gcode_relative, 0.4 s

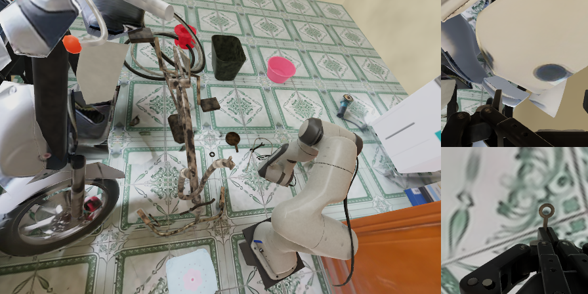R 326 -697 41, 8 -8 -99, 62 78 -1, 4. L 357 734 829, 46 -1 -89, 3 100 0, 87. Camera 81 -3 1218, 39 -34 -86, -37 -91 19

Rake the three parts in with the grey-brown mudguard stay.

T1 G91 G1 X-35.6 Y-48.9 Z-10.0 A1.3 B1.5 C-11.9 S0.2
